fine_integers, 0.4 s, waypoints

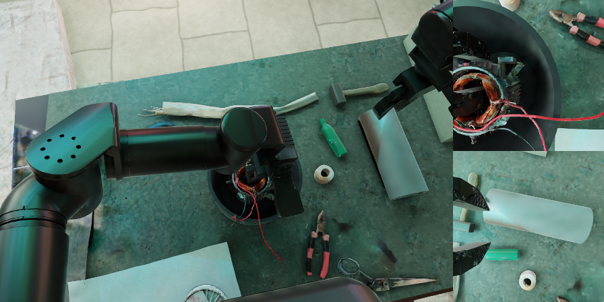R 475 -423 177, 0 0 -100, -32 95 0, 52. L 351 -95 101, 0 -1 -100, -13 99 -1, 42. Camera 166 20 870, 33 -3 -94, -10 -100 0
47514,-42311,17692,5097,-30970,-49,5196,35088,-9515,10121,-2048,31327,-116,4194

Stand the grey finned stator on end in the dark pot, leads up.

47589,-42281,17695,4882,-31000,20,5336,34623,-9392,7417,-1950,31397,3,0
